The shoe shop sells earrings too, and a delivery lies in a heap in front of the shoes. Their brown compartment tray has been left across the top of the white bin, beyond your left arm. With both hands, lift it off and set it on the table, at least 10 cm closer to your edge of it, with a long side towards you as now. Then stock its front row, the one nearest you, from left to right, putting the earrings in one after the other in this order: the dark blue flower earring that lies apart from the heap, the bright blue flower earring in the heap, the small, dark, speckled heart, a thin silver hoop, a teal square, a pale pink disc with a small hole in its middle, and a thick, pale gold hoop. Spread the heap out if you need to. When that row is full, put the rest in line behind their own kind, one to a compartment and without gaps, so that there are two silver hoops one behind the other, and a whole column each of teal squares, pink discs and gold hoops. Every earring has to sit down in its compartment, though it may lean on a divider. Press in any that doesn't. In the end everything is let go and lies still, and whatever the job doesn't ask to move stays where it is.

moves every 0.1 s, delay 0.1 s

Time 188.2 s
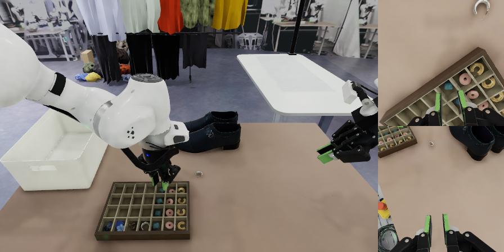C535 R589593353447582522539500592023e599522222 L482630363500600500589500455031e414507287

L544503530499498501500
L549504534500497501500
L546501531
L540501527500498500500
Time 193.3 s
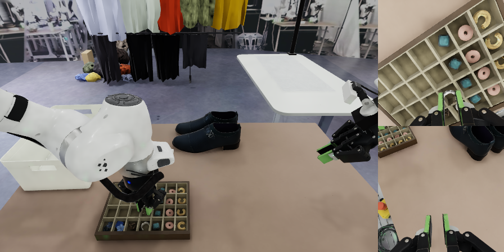C535 R589593353447582522539500592023e599522222 L473635343500600500593500463024e406505269

hold
hold
hold
L500500500500499500514
L500499500500499500508
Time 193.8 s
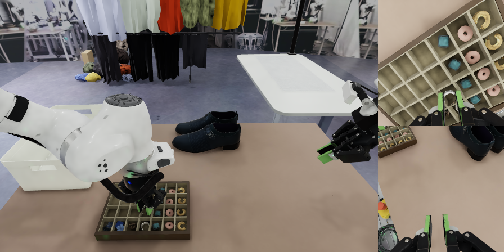C535 R589593353447582522539500592023e599522222 L473635343500600500593500463024e406505269

L500499500500500500508
L500498500
L500487499
L500476499
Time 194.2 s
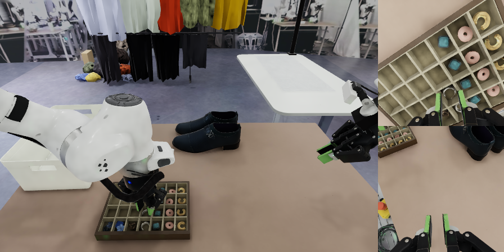C535 R589593353447582522539500592023e599522222 L473634343500600500593500463031e406505268

L500460496
L501454493
L503451489499500500505
L504452487499500500505
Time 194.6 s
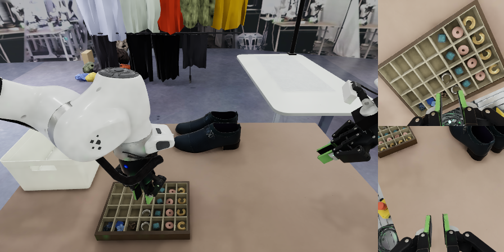C535 R589593353447582522539500592023e599522222 L473618342500600501593501463032e401506259

L503462488499499499507
L502471491
L501487495
L501496498
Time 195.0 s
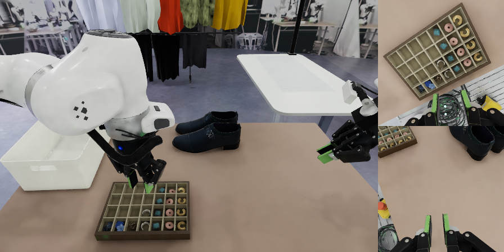C535 R589593353447582522539500592023e599522222 L475604338500600500593500463040e397508251

hold
hold
hold
hold
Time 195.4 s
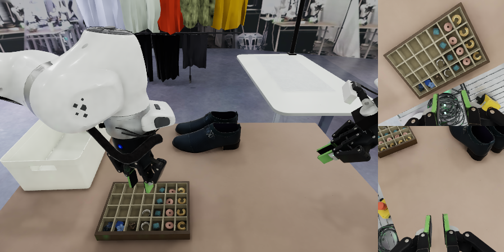C535 R589593353447582522539500592023e599522222 L475603338500600500593500463040e396508251

hold
hold
hold
hold
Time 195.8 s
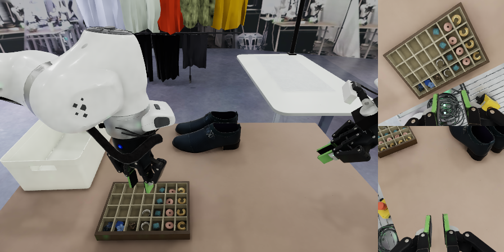C535 R589593353447582522539500592023e599522222 L475603338500600500593500464040e396508251

hold
hold
hold
hold
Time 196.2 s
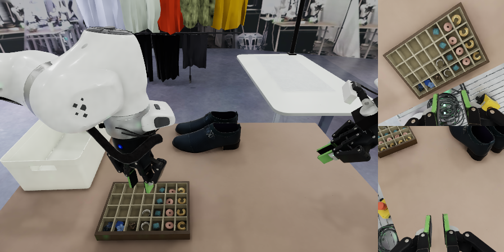C535 R589593353447582522539500592023e599522222 L475603338500600500593500464040e396508251

done
